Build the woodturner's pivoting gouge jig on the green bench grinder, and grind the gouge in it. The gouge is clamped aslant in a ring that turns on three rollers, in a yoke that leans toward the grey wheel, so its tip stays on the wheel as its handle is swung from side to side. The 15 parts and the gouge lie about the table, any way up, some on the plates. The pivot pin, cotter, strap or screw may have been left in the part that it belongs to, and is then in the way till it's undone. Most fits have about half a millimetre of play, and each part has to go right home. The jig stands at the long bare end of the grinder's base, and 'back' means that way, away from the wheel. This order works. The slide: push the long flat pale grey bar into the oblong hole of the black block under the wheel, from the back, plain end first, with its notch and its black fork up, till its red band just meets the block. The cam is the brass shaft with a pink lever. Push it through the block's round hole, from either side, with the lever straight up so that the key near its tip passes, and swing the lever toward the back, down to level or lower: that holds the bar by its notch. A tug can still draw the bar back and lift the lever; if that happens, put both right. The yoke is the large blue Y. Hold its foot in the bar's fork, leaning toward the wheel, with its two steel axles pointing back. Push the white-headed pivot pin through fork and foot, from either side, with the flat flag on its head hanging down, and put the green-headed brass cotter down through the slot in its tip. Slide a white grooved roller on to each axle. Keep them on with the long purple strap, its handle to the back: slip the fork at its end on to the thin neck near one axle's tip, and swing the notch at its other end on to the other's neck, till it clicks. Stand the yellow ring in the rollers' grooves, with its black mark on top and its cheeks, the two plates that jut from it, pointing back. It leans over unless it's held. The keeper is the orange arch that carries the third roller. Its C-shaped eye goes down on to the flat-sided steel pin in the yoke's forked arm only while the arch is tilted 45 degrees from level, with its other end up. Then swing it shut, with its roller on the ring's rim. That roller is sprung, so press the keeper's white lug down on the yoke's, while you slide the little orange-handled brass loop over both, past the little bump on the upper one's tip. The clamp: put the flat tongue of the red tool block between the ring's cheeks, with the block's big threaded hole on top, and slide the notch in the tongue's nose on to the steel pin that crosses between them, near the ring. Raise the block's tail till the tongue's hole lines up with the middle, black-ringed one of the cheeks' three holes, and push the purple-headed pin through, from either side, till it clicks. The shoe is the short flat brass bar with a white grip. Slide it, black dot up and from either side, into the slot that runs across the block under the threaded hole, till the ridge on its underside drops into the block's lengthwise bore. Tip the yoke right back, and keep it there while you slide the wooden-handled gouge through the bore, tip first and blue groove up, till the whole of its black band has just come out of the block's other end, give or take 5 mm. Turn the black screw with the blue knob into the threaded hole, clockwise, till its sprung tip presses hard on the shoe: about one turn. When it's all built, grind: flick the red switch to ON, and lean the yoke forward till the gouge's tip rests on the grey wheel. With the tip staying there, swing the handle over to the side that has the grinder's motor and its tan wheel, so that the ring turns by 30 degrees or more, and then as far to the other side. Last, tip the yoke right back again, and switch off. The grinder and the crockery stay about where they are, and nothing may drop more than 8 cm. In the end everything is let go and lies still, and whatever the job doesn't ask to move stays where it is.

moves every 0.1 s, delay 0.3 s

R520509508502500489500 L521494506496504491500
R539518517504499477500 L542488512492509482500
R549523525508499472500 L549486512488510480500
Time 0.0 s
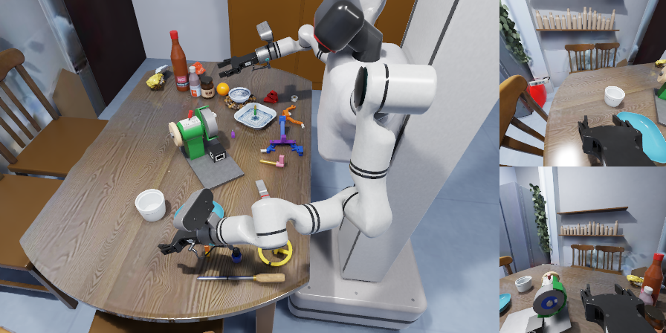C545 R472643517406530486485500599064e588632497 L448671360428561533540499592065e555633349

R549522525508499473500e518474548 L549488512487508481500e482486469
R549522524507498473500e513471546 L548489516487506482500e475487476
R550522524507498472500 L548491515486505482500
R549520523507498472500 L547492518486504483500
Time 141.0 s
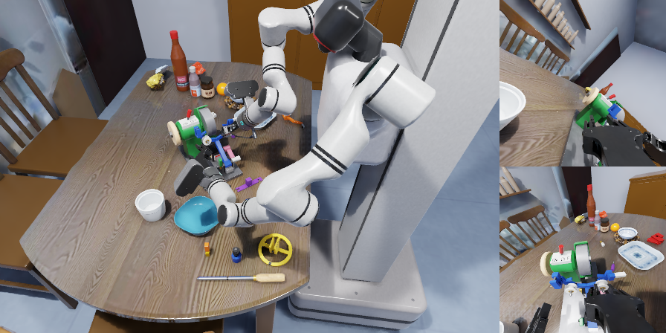C545 R479670459458574552587516547029e515588463 L454668435457519589559431543037e519615340

R498496504503502502490
R500496505503503501490
R501498504501503499490
R502499503499502498490
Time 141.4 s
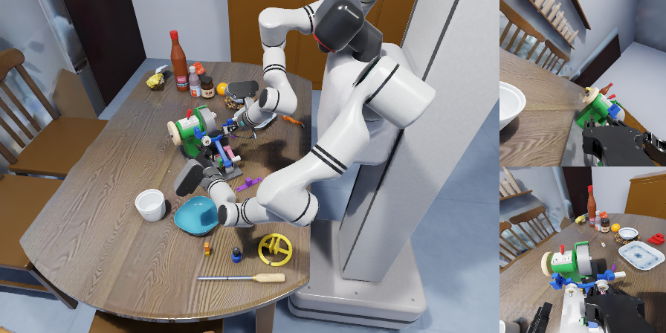C545 R479670459457573554587517547029e515588463 L454668435457519589559431543037e519615340

R501499502498500499490
R500499501497498499490
R497498501499498501490
R495497501501498502490
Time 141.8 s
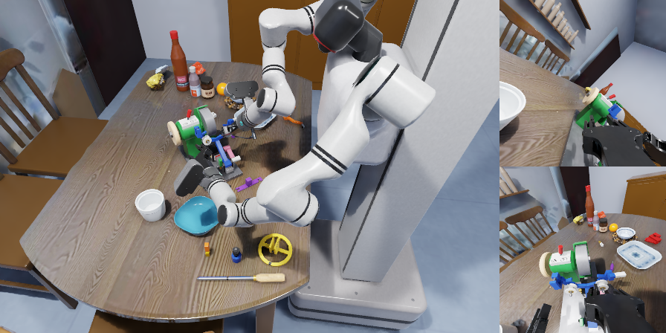C545 R480670459459574553588516545029e515588463 L454668435457519589559431543037e519615340

R495496502503498503490
R495494502504499504490
R497495503504502503490
R499496505503504501490
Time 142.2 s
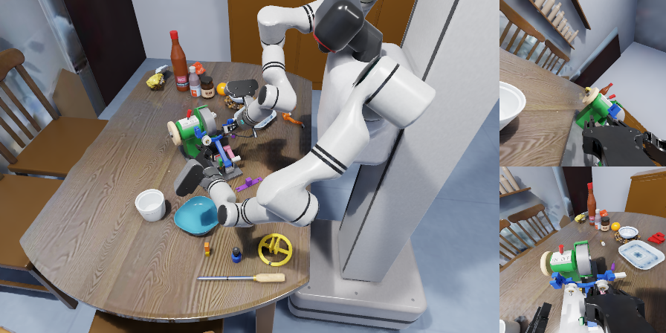C545 R479670459457574552586516548029e515588464 L454668435457519589559431543037e519615340

R501497504501503499490
R501498503499502499490
R499497503500500500490
R498497503
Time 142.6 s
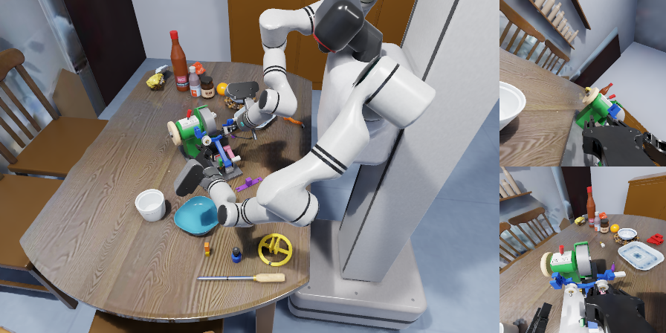C545 R479670459458573554587516546029e515588462 L454668435457519589559431543037e519615340

R498497503
R498498503
R498498503
R498497503
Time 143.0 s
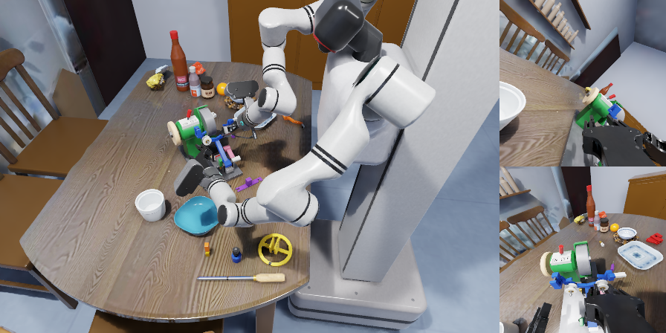C545 R479670459458574553587516546029e515588463 L454668435457519589559431543037e519615340

R498497503
R498497503
R498497503
R498497503
R499497502
R499497502
R498497503
R498497504
R498497504
R498497504
R498497504
R498497504
R498497504
R498497504
R498497504
R498497504
R499497501
R500498499
R501498499500500501490
R501499498
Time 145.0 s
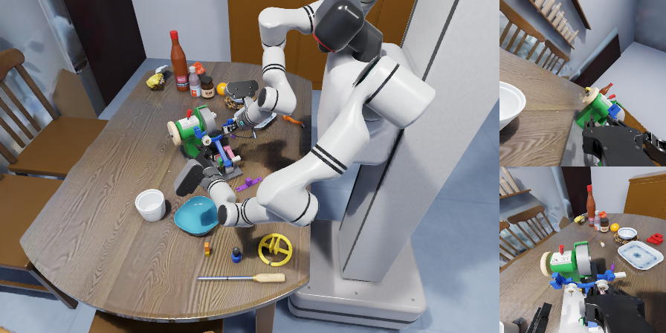C545 R479670459458574553587516546029e515588463 L454668435457519589559431543037e519615340

hold
hold
hold
hold
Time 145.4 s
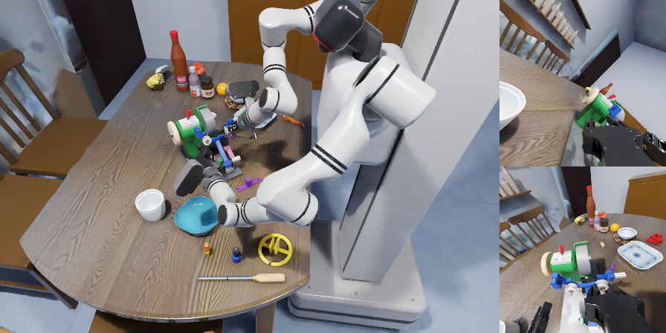C545 R480670459458573553587517546029e515588462 L454668435457519589559431543037e519614340

L515499502499500494500
L530498504498499489500
L534500501498498487500
L531506497497497487500
L532509499497497488500
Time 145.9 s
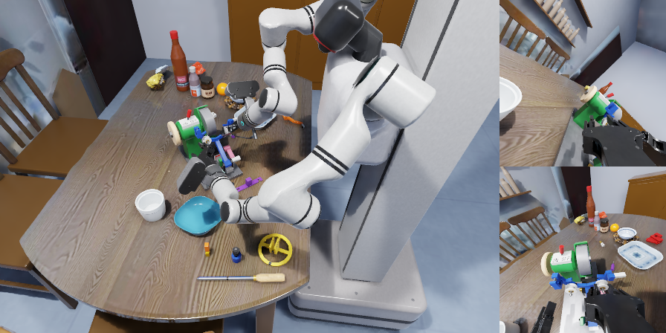C545 R480670459458573553587517546029e515588462 L461667437460522589554427543037e521613336

L532511500498497489500
L531515500498497489500
L529519500498497489500
L527518501499498490500
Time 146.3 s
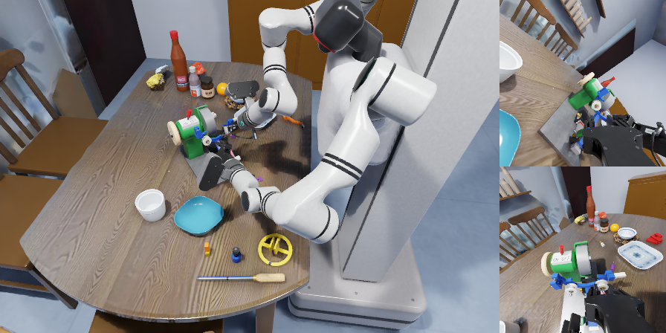C545 R480670459458573553587517546029e515588462 L474669438461532587539421547037e527613329

L518512501499498494500
L514510501499499496500e513507501
L513510501500499495500
L513511500499499496500
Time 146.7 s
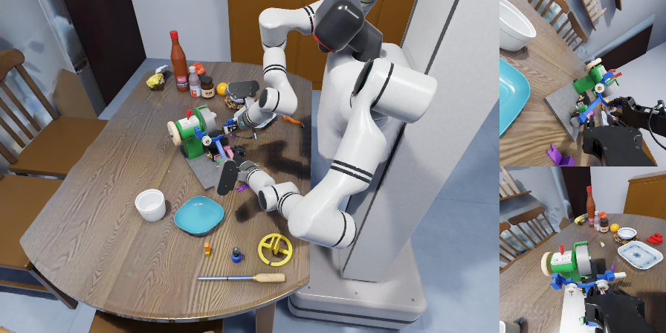C545 R480670459458573553587517546029e515588462 L484676438463538585528418550037e534616328

L511510500499499497500
L509507501500499498500
L506505501500499498500
L505506500
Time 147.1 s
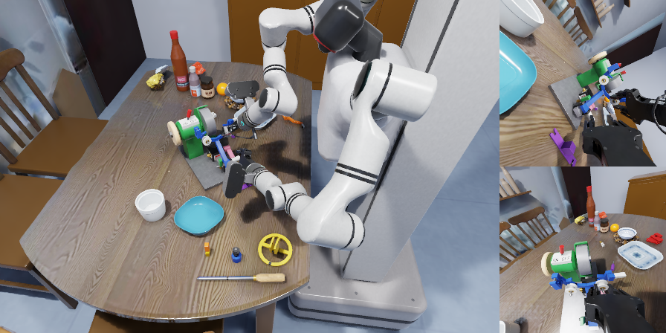C545 R480670459458573553587517546029e515588462 L489680438464541584523417550037e537618328

L505505500499500498500
L506505500
L506505500500500498500
L505505500
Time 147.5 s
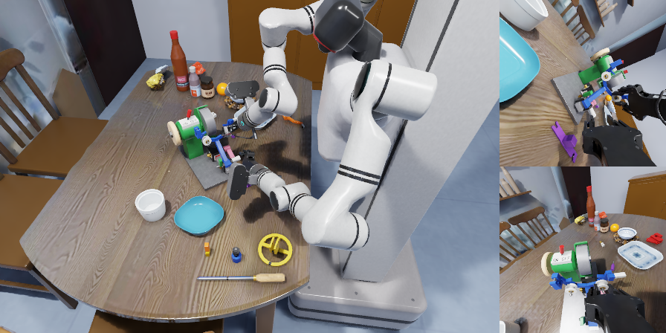C545 R480670459458573553587517546029e515588462 L491682439464542583520416551037e539619329

L502502500
hold
hold
hold
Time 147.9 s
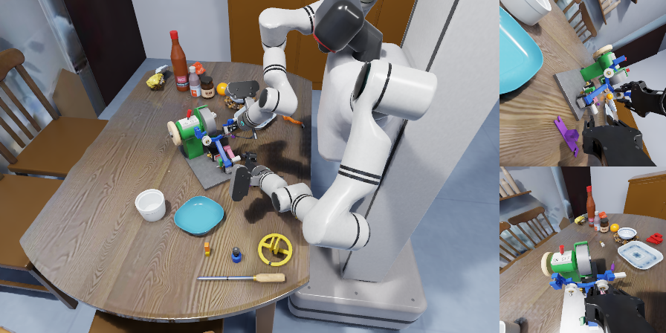C545 R480670459458573553587517546029e515588462 L493683439465543583519416551037e540620329

R500500501502499500490
R501499502503499500490
R500500501
R500500500500499499490
R499499500500498500490
R497499501501498501490
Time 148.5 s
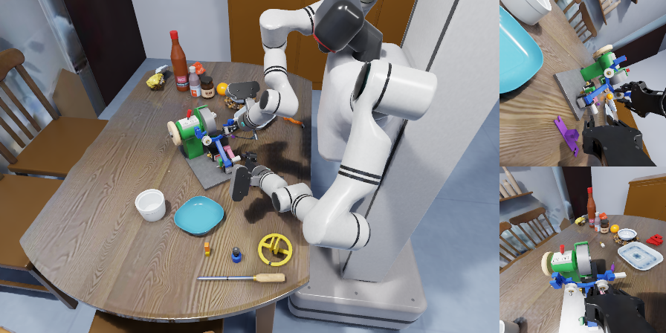C545 R480670459457572554587516547029e516588461 L493683439465543583519416551037e540620329

R497498502502500502490
R497497503503501502490
R500498504503502501490
R502499505503503500490
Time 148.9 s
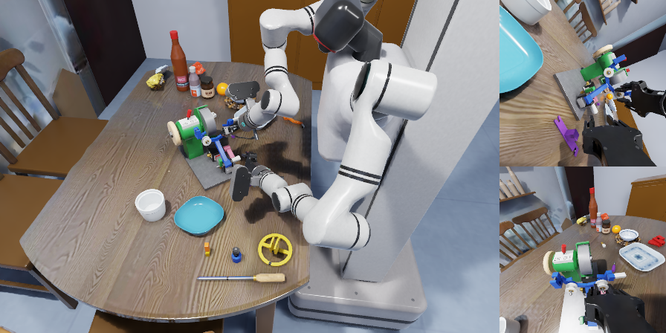C545 R479670458456572554586516549029e516588461 L493683439465543583519416551037e540620329

R504500504500504498490
R504502503498503497490
R502502502497500497490
R500502500496497498490
